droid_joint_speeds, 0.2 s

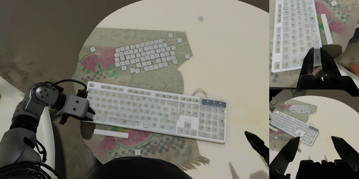R joints -9 -46 -47 -40 9 80 76, 240 -264 190, 71 36 -61, 43 -90 -4, 82. L joints -54 51 -44 56 -18 -36 -83, 273 170 24, -9 -67 -74, -97 22 -8, 15. Camera 96 17 699, 38 4 -92, 10 -100 0

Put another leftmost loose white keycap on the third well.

[0.00, 0.00, 0.00, 0.00, 0.00, 0.00, 0.00, 0.00, -0.01, -0.02, 0.00, 0.05, 0.00, -0.03, -0.01, 1.00]
